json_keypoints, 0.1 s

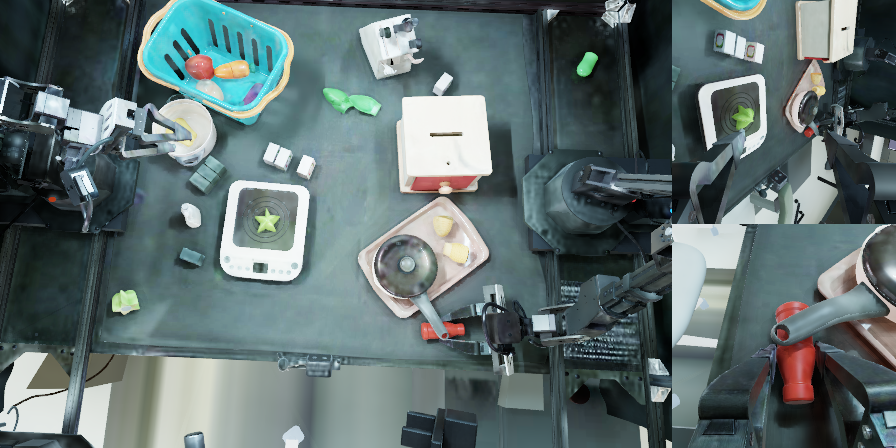R -249 -224 15, -7 87 -49, 100 9 1, 28. L 5 229 235, -2 -79 -61, -3 -61 79, 62. Camera -269 -26 942, 22 1 -98, 5 -100 0
{"right": {"points": [-239.7, -328.2, 73.7, -272.8, -225.9, 15.1, -224.5, -221.6, 15.5]}, "left": {"points": [7.4, 323.7, 308.4, 4.4, 203.5, 267.7, 6.6, 253.9, 202.5]}}

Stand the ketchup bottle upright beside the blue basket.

{"right": {"points": [-237.9, -346.4, 75.3, -269.6, -244.0, 16.9, -225.7, -239.7, 17.3]}, "left": {"points": [7.2, 323.8, 308.1, 4.4, 203.7, 267.4, 6.5, 254.0, 202.2]}}
